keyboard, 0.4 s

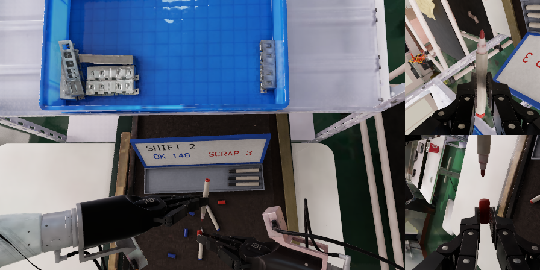R -24 592 -98, -90 37 22, 42 88 23, 10. L -27 562 -16, 85 50 14, -52 79 34, 9. Camera 871, -4 97 22, 100 5 0

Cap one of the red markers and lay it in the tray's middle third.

R> d6 r7 i7 q3 l3 x10 L> d7 r17 s7 i9 e2 l3 x9
